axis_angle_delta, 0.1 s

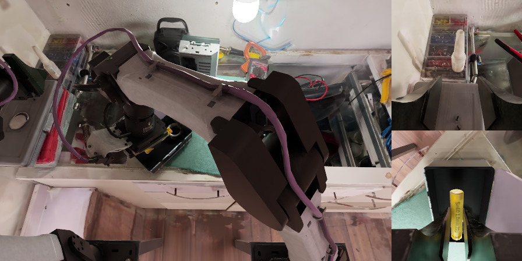R 260 106 68, -24 18 -95, 70 71 -4, 17. L 413 408 151, 97 0 -24, 1 -100 1, 51. Camera 59 -13 567, 43 2 -90, 1 -100 -2

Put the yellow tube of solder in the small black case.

right position: 0.2 0.7 0.3; rotation: 0.71 -0.57 0.41 1.5; gripper: 0.1
left rotation: 0.58 -0.82 -0.04 0.1; gripper: 5.0
